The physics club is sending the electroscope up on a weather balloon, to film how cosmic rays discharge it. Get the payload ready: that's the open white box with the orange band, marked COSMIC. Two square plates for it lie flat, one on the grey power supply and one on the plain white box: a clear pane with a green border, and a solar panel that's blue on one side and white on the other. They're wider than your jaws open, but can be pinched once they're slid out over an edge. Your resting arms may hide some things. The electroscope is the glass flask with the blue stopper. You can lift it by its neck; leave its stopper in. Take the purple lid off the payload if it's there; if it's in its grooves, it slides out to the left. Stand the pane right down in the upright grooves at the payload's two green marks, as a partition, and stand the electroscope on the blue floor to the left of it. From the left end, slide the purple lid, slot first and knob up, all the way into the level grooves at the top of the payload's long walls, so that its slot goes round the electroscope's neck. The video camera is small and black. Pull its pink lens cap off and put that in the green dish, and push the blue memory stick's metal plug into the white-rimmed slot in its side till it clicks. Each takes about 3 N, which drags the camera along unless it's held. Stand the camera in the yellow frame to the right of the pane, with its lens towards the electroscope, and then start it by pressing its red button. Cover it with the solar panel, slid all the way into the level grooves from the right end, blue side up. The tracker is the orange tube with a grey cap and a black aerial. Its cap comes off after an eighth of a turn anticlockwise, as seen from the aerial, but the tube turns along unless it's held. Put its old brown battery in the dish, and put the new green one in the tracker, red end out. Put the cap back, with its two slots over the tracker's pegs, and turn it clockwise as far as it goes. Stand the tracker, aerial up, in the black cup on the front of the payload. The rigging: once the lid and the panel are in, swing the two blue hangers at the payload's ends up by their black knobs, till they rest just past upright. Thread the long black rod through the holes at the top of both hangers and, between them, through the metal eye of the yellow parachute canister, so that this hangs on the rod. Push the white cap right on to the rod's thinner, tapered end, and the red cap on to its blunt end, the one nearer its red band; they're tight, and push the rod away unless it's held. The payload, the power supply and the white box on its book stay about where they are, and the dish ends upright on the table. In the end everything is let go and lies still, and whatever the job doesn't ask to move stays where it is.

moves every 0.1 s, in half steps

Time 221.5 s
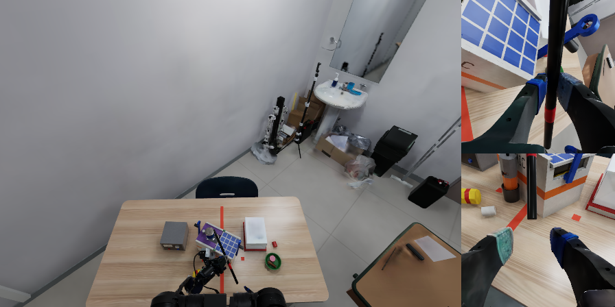C545 R521772304454527584587494549033e577716253 L503758334565537567563426479011e435732260

hold
hold
hold
R491502516502500498500
R482506529
R478506539
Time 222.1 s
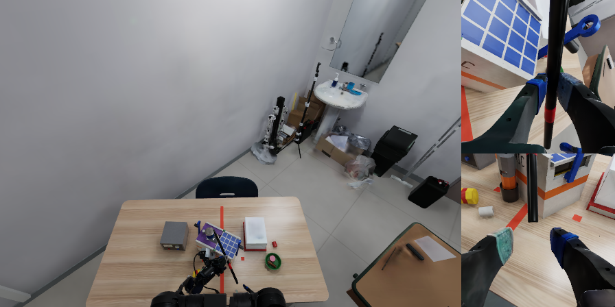C545 R519773307455528585587494549033e576718253 L503758334565537567564426480011e436732260

R478506539
R480506533e478518495
R482506531e478518491
R495504520
R500502506
